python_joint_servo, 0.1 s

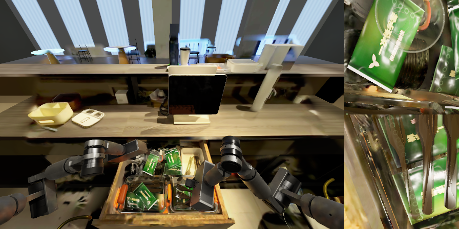R joints 146 -91 -111 -108 36 121 -2, 359 -86 27, 9 24 -97, 95 -33 0, 72. L joints 39 80 -44 -117 -18 102 -96, 525 161 63, 46 -24 -86, 16 -93 34, 72. Base. Head 0 38. Camera 169 -1 605, 79 0 -61, 0 -100 0
right.servo_j([2.552, -1.584, -1.939, -1.884, 0.628, 2.116, -0.039])
right.gripper.move(0.072)
left.servo_j([0.674, 1.393, -0.770, -2.038, -0.312, 1.776, -1.675])
left.gripper.move(0.072)
base.move(0.000, 0.000, 0.000)
head.move(0.000, 0.660)

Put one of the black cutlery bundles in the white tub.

right.gripper.move(0.071)
base.move(0.009, 0.001, 0.001)
head.move(0.000, 0.659)
